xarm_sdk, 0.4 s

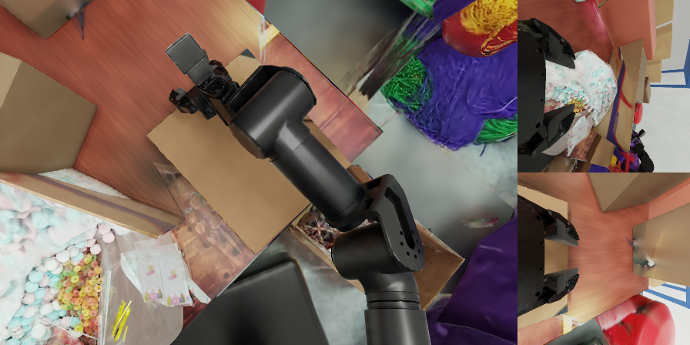R 695 -151 94, 57 22 -79, 37 -93 0, 56. L 268 442 269, 76 -33 -57, -39 -92 2, 82. Camera 433 -155 841, 2 -9 -100, -36 -93 8
right.set_servo_cartesian([694.7, -150.6, 94.4, 179.8, -37.6, 21.8])
right.set_gripper_position(577)
left.set_servo_cartesian([267.8, 441.6, 268.8, 178.4, -55.5, -21.5])
left.set_gripper_position(850)

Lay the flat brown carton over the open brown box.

right.set_servo_cartesian([699.2, -151.7, 91.4, 179.7, -37.5, 21.7])
right.set_gripper_position(581)
